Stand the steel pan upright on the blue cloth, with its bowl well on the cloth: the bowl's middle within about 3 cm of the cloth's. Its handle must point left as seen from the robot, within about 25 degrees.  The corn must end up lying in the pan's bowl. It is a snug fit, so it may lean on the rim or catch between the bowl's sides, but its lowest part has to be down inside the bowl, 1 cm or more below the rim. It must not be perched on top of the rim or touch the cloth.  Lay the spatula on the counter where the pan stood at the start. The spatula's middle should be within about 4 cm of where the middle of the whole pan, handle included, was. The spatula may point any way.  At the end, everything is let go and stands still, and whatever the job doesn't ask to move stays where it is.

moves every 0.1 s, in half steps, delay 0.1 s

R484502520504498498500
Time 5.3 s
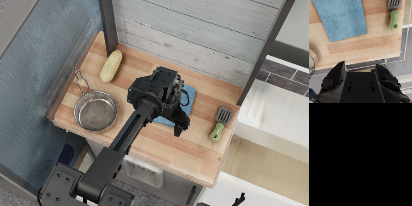C567 R506689323504599487415510552056

R471502543508498497500
R446508575515494495500
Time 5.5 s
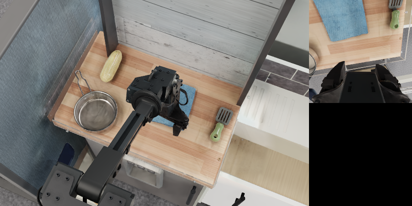C567 R504690325504599487415510551056

R431510597523492494500
R421512604527488495500
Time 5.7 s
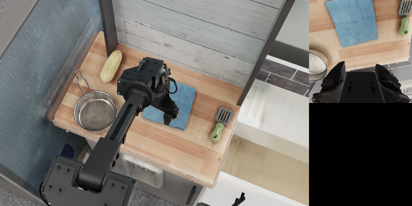C567 R499690332506600492415509552056

R416512608529488495500
R416514606527488495500
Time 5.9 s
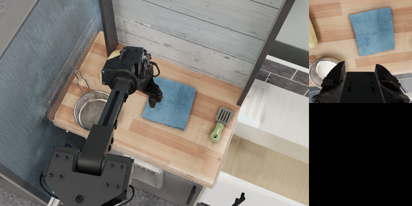C567 R491691343507600501414505550056

R416514606525488495500
R428520593517490494500
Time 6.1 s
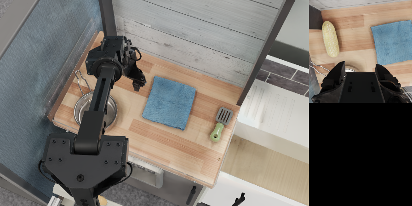C567 R483692353508599510413502549056

R439526580513492495500
R460534552508494497500
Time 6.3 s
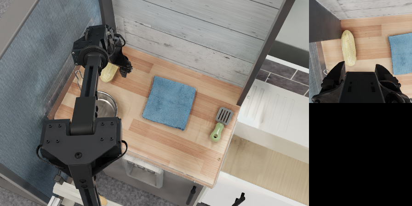C567 R476694362509599514412501547056

R479536530504496498500
R494520517
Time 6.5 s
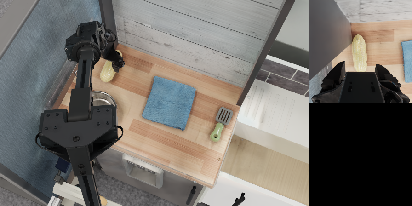C567 R472698365509598515411501546056

R501502512
R501492510508500499500
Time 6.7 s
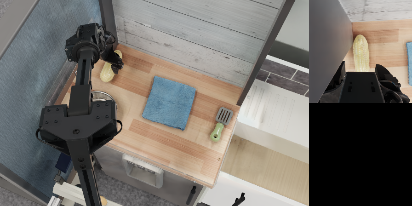C567 R471701366509599514411502545056

R501490510508500499500
R503492508506500497500
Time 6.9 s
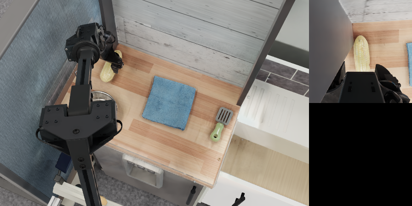C567 R471701366509599515411501546056

R503494508
R501494506
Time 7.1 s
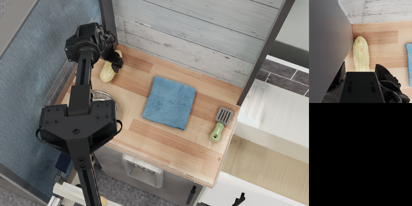C567 R472701367510598515411502546056

R500496504
hold
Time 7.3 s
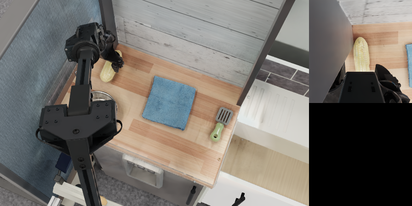C567 R472701367510598516411501546056

hold
hold
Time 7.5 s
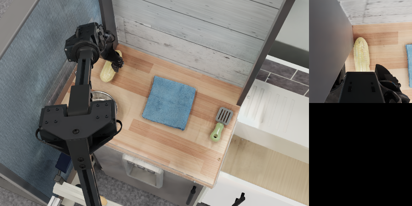C567 R472701367510598516411502546056

hold
R500518500
R502534500
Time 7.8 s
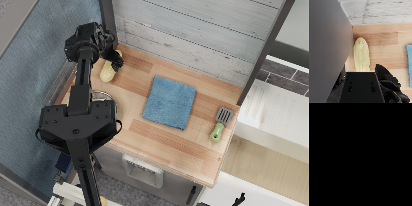C567 R472700368510598518411501546056

R502542496
R503548492
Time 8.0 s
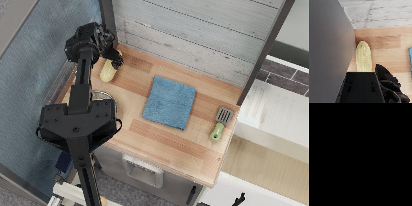C567 R471702369510597520411499545056

R505540492
R505530492
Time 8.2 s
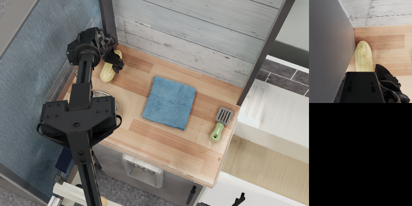C567 R471706369510598520411500545056

R505516494496500500460
R505510494496500500460
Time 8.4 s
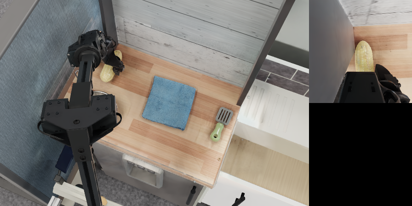C567 R471708369510598520411500545049

R503506494496500500460
R501504494498500502468
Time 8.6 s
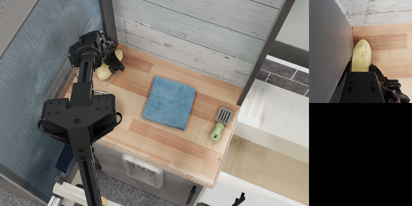C567 R472708369510598519411500546031

R501506494498500502469
R500506496498500500469
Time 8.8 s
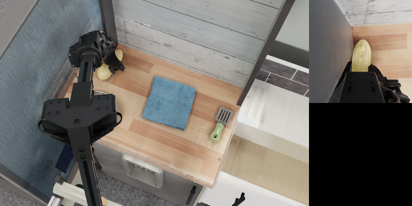C567 R472708369510598519411500546031

R502504496
R500484496
R500464496
R500450498
R500438504
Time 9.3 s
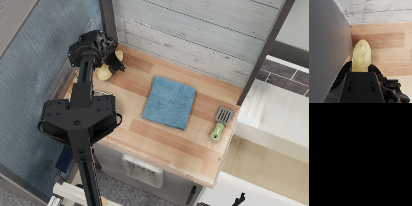C567 R472706367511598517411502546030

R499456506
R500478504
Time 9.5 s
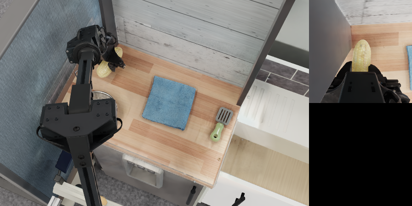C567 R472702367511598517411502545030

R500492502
R500492502
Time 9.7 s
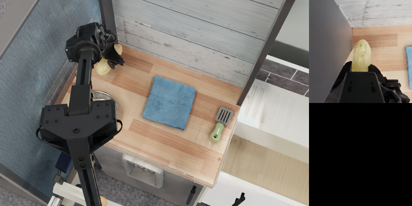C567 R472701368511598518411502545030

R500492500
R500492502
R500494502
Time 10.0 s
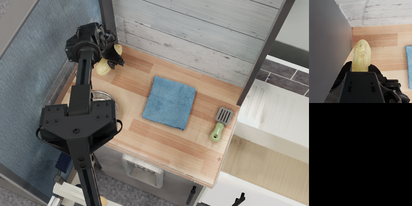C567 R472701368511598518411502545030

R500496500
hold
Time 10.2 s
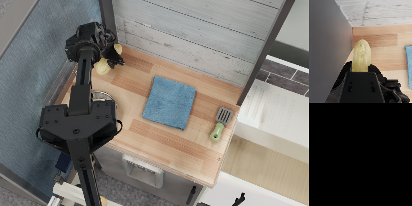C567 R472700368510598518411501545030

hold
hold
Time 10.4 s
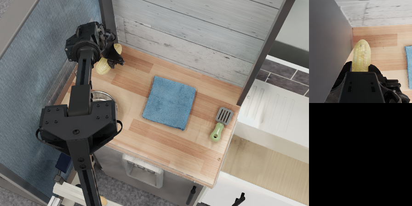C567 R472700368510598518411501545030

hold
R494486483
R491472467
R479474431
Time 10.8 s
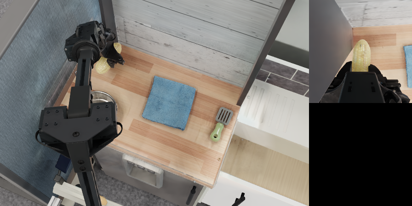C567 R472698367510598519411501545030

R470490402
R467496392506502497490
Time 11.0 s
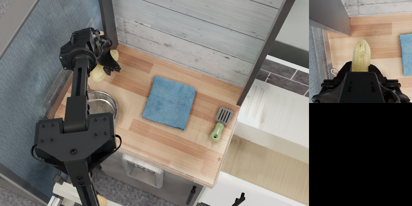C567 R470696358510598517411501546030

R471496396515502494490
R478518419515500494490
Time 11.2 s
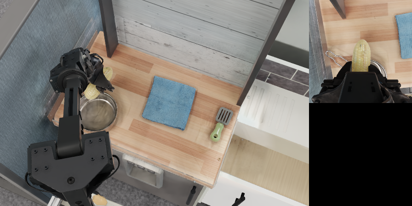C567 R467695347512597519413501549030

R484540442515500494490
R491552469509498495490
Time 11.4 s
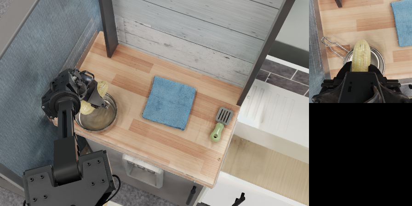C567 R466697340515596525414500551030

R494556485500496496490
R498546498
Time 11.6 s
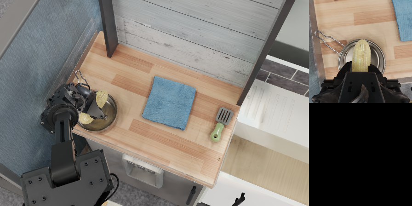C567 R465701338516595528414500551030

R499538494
R498520496500498498517
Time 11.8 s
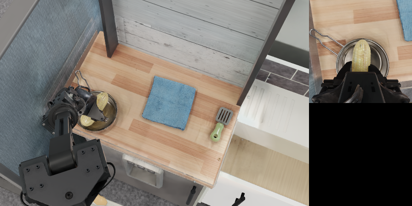C567 R465705338517594528414500551030

R499512494498498498517
R499512492496498500514
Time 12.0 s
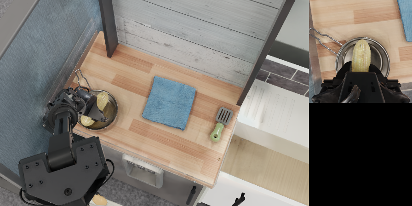C567 R465705338518594529414500551038

R498508496
R500506496
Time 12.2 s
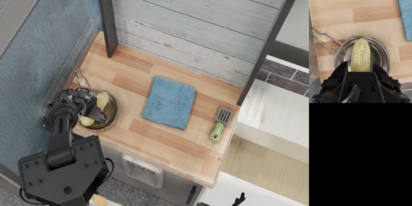C567 R465706338518594528414501551046

R500506496
R500506498
